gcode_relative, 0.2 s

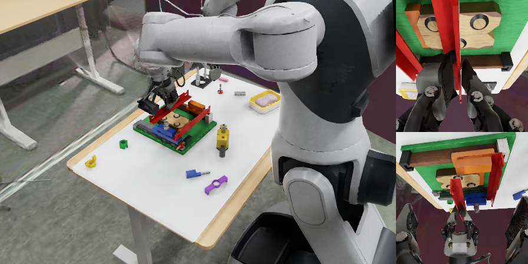R 436 -152 165, 5 37 -93, -99 15 1, 108. L 473 2 108, -2 -25 -97, 100 -6 0, 3. Camera -219 846 883, 43 -64 -64, -83 -56 0

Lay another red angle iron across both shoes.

T1 G91 G1 X0.0 Y0.0 Z0.0 A0.0 B0.0 C0.0 S108.8
T2 G91 G1 X2.8 Y-3.6 Z-4.1 A0.3 B-0.1 C0.6 S0.0
